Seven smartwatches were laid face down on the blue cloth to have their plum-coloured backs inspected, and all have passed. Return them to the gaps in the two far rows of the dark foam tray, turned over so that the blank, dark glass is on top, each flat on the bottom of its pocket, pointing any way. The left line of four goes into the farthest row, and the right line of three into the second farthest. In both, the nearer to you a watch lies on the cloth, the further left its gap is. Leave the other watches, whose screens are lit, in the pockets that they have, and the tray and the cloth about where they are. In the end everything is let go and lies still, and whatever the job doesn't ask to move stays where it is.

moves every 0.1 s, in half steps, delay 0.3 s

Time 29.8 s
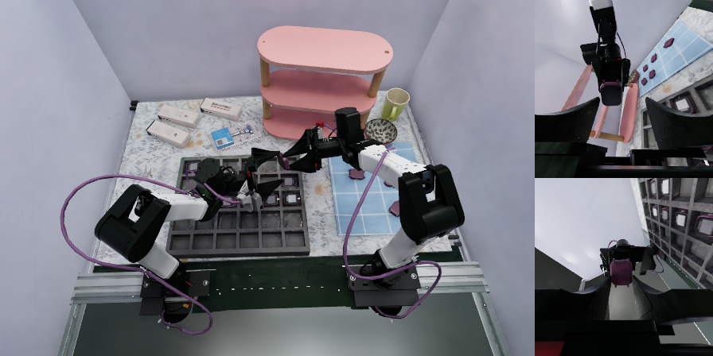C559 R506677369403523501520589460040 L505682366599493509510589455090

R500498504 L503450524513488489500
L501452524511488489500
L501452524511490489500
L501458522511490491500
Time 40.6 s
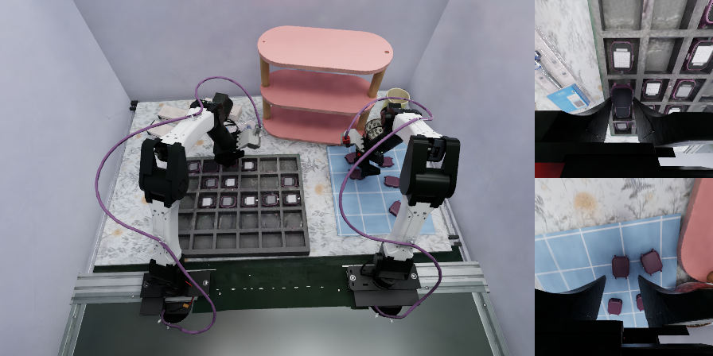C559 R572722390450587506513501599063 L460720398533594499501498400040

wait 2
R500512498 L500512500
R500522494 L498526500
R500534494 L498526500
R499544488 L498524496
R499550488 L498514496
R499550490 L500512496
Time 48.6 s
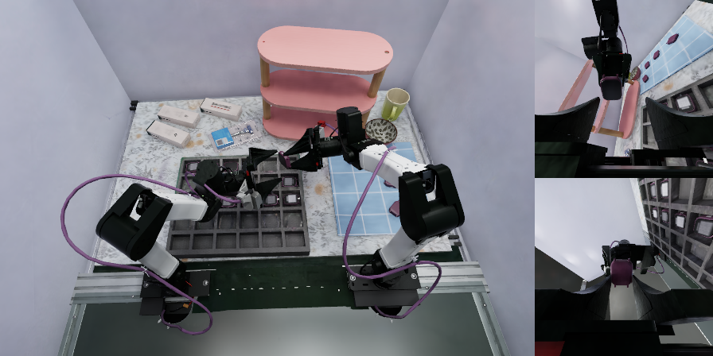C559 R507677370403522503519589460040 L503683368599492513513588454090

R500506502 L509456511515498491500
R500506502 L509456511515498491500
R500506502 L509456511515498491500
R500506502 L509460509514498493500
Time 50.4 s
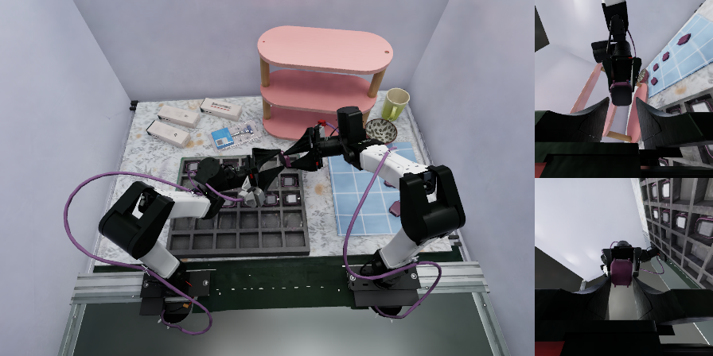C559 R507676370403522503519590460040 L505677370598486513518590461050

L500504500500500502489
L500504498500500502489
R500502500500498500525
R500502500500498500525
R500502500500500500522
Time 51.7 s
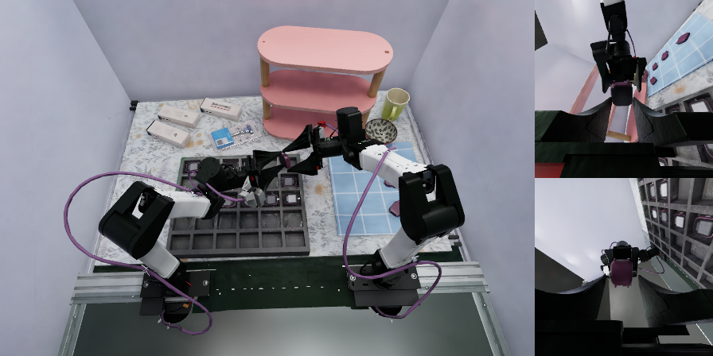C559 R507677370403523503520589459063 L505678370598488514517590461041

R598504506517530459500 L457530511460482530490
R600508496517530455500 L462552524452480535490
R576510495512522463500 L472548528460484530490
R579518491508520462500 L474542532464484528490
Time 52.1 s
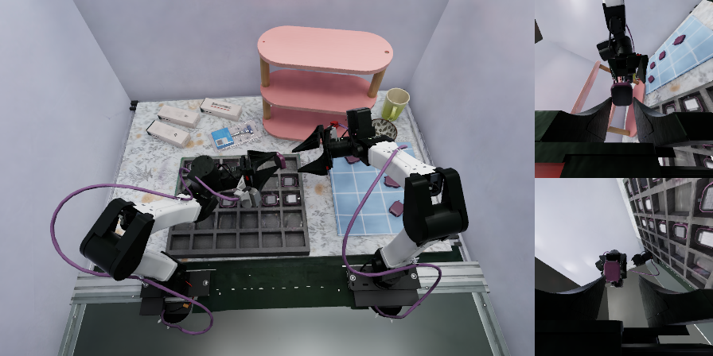C559 R516680372406533511526587458063 L501674367598493517513589455041

R581522491506520462500 L476536531466484528490
R577518493506518466500 L478524529473486522490
R585514491508520464500 L480518531475486522490
R587516485510518463500 L480524535472486524490
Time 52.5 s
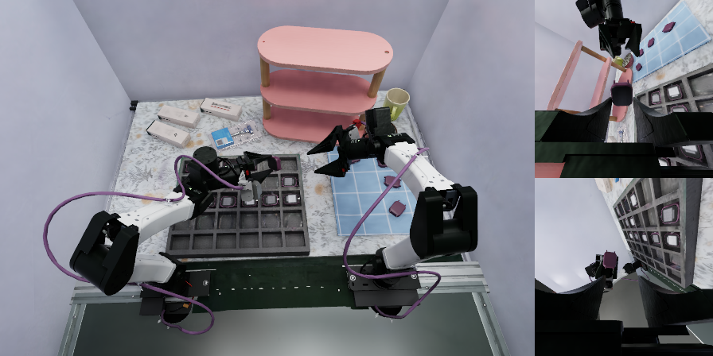C559 R527683371415547523536584460063 L498681370596512524505580440041

R583518485508518464500 L482524533475486522490
R589522483506518462500 L484530539472486524490
R589530479504518460500 L484540539470486526490
R586534477500516462500 L484538537470486524490
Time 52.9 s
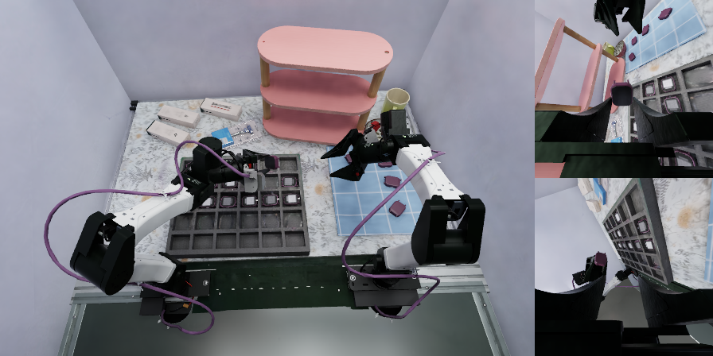C559 R539686370426559533545579458063 L496683373593525527501572431041

R590538473500516462500 L485536541470486524490
R592542470498516460500 L486538539470486524490
R586544467496516462500 L488534539473486522490
R588544467496516460500 L488536539472486524490
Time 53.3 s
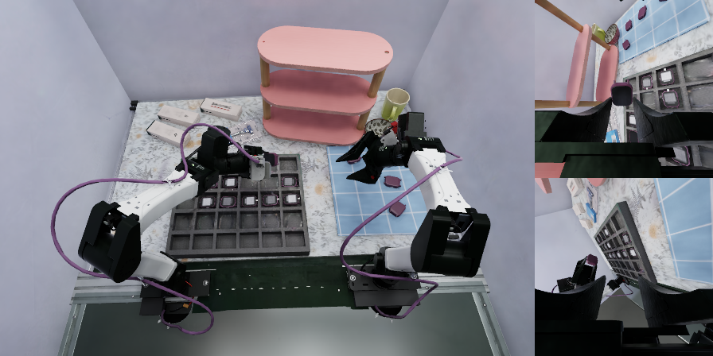C559 R551689370440569541553573457063 L495688377587540528497563422041

R590546467496516460500 L488540539472486526490
R584542469496516462500 L490534535472488524490
R588546467494516460500 L490538535472488524490
R588546467493516457500 L490542533468488526490
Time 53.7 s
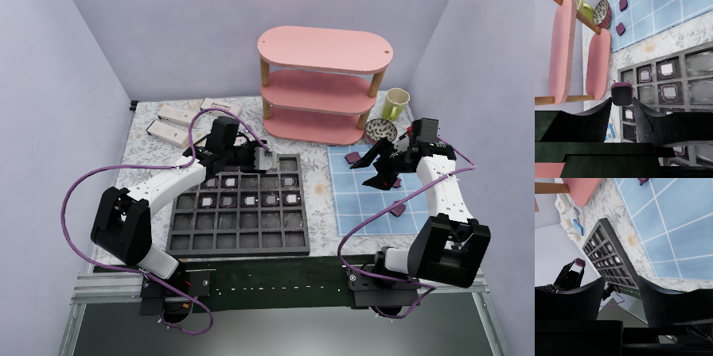C559 R563694367455577545561563453063 L495693383580553528495552415041

R580542471494514462500 L490538529473488522490
R584546471493516457500 L492544530470488526490
R588546473495516454500 L490550527466486528490
R577538481496514460500 L491538523470486524490
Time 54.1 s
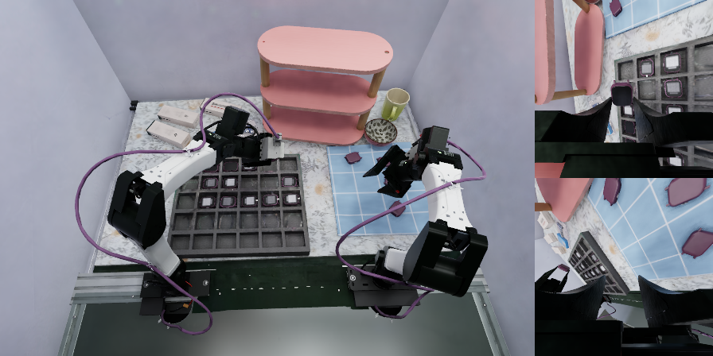C559 R574700363473584547568551447063 L495698389571566525493541409041

R581540483497516456500 L493546522468486526490
R581540487495518454500 L491550511464486528490
R571534488496516460500 L496540508471488522490
R567532490497516458500 L496544504468488524490
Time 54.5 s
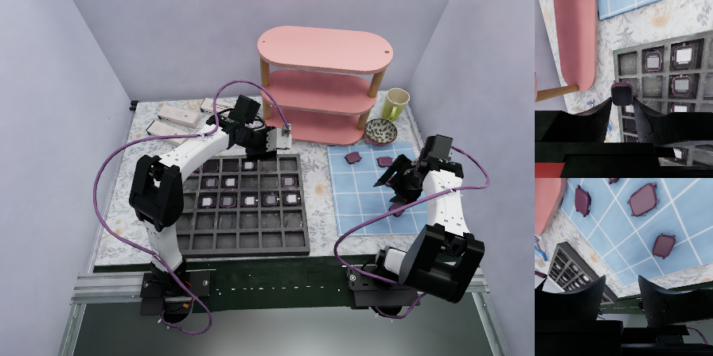C559 R584707359490589544572537441063 L494703395560577521494530405041

R560528494497516458500 L493546492468488524490
R557528493496516460500 L496538496469488522490
R546518497498514468500 L496532494475490516490
R538514500500512472500 L491534485475492514490
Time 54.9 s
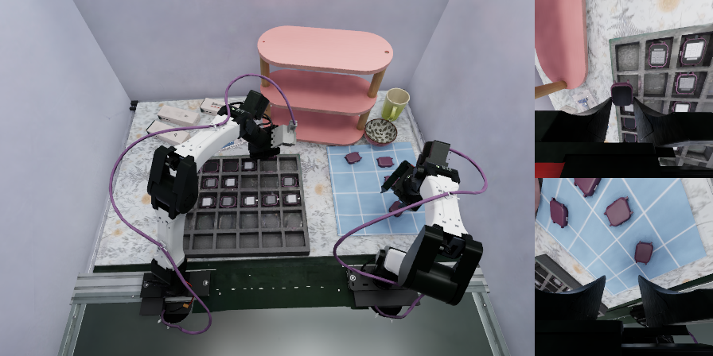C559 R591713356507591541574523437063 L494709398549586514495519402041

R534514502500512474500 L491530483479492513490
R528516500499512478500 L497526490481492511490
R526516498499512480500 L498526492483492511490
R526516500499514482500 L500526492483494509490
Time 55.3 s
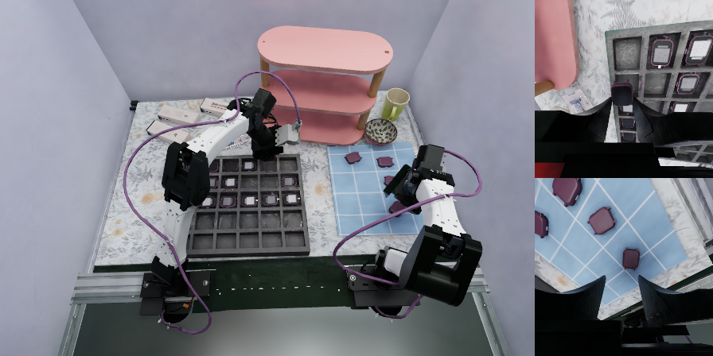C559 R596717355520590538574511434063 L494713399541591508497510401041

R524518499499514482500 L499528490483494509490
R522518499499514482500 L499526490483494509490
R520514499499514486500 L499520488486494507490
R518508499501512488500 L499514488488494505490
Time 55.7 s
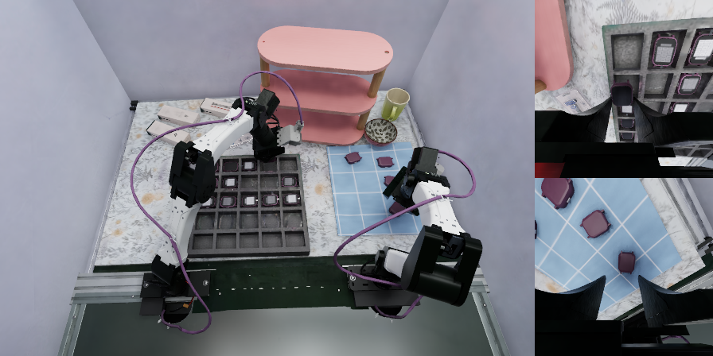C559 R598719355527589536574505433063 L494716400537593505498506400041

R516502501500512492500 L499510486490496501490
R514502499500510492500 L499506490490496499490
R512502499500510494500 L500506492492496500490
R512502499500510494500 L500506492492496500490
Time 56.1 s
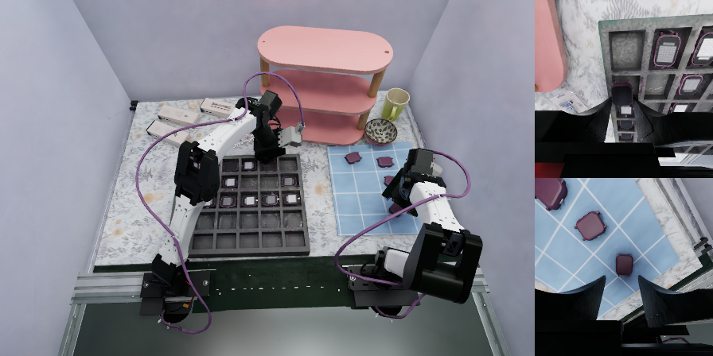C559 R599721355531588535574501432063 L493718400533594502499502400041

R510502499500508496500 L502506492492496500490
R506502498500506498500 L502506492494498498490
L502504494
L502500496
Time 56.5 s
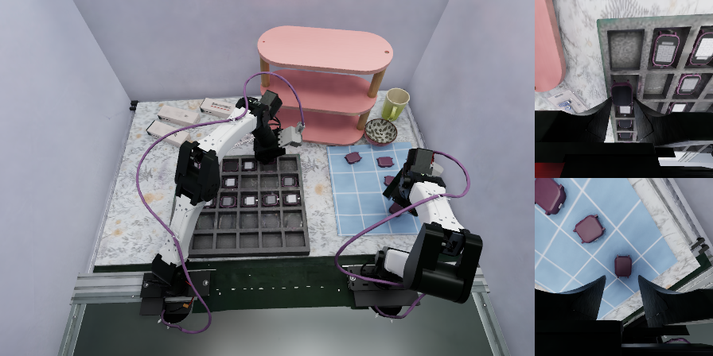C559 R600721355534587535572499430063 L493719399533595501500501400041

L502500496
hold
hold
hold
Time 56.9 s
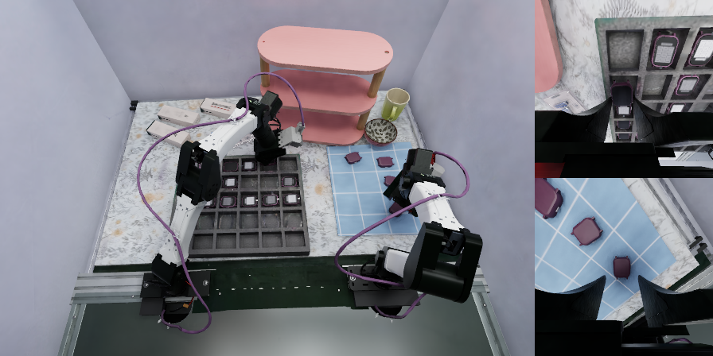C559 R600721355536587534570499429063 L493719399533594500501499400040

hold
hold
R498514500 L498514498500502502490
R496524500 L498526498500506500490
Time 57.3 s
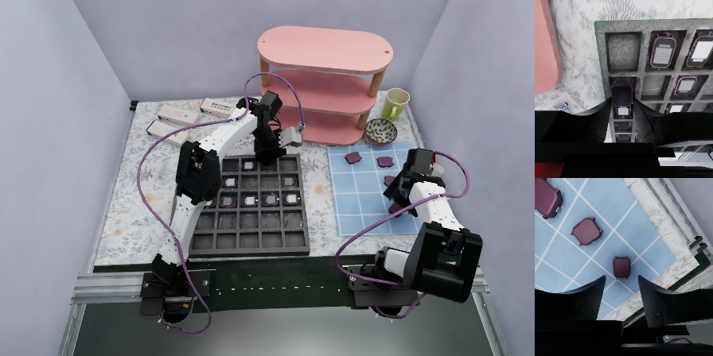C559 R600721355536587534570499429063 L494719398534594499501499400040

R496536500 L500522500
R498536504 L502514502
R500532508 L505498508506504498490
R501526512506498498500 L505496510506504496490
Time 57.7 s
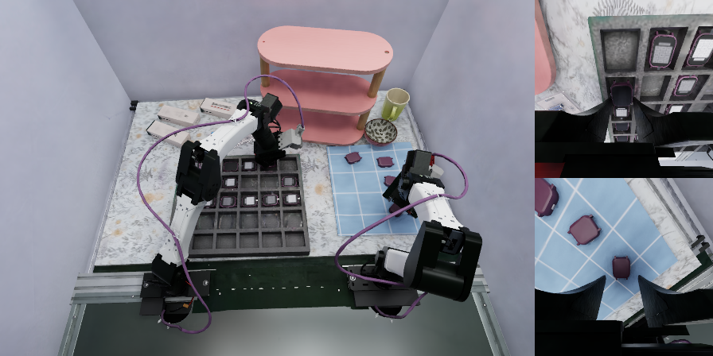C559 R600724354535588533570498429063 L493722397533595497501496400040

R501518514506498498500 L504494508506504498490
R501508514506498498500 L504494508506504498490
R501500514 L504494506504504498490
R499496510 L502500504
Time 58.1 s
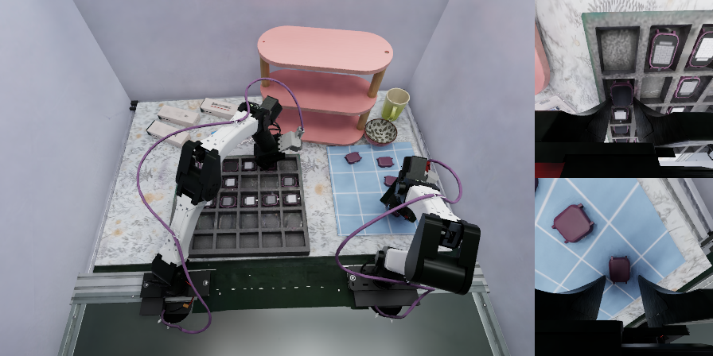C559 R600730353535588532570498429063 L493723397533594496500496400040

R500498506 L500506502
R498498504 L500512502
L500516500
L502514502
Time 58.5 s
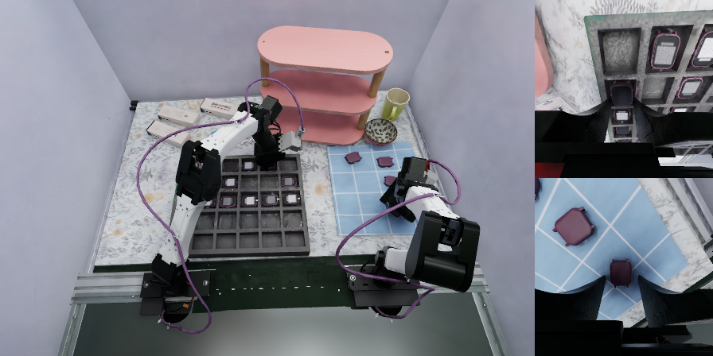C559 R600730354536587533570499429063 L493724398533594497499498400040

L502510504
L502504504
L502500504
hold
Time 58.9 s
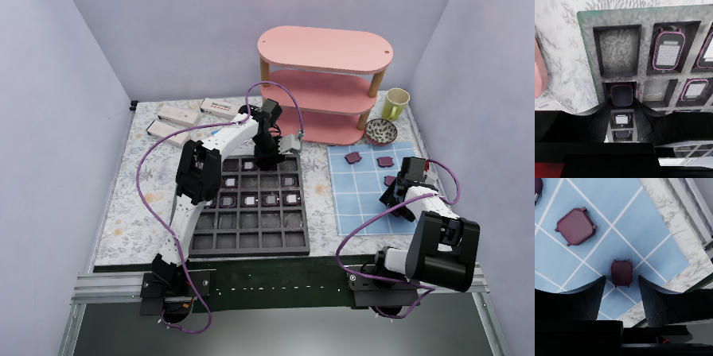C559 R600730355535587534571499429063 L493727397533594497498497400040

hold
hold
hold
R500498500500500500465 L500498500500498500514
